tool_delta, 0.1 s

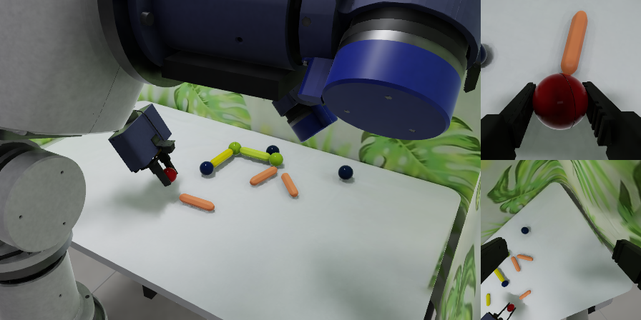R 344 268 729, 16 96 24, 35 18 -92, 82. L -162 565 873, 48 87 -12, -23 0 -97, 35. Camera 622, 0 52 86, 100 0 0

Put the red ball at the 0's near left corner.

R500500500500500500500 L496501508500500500489
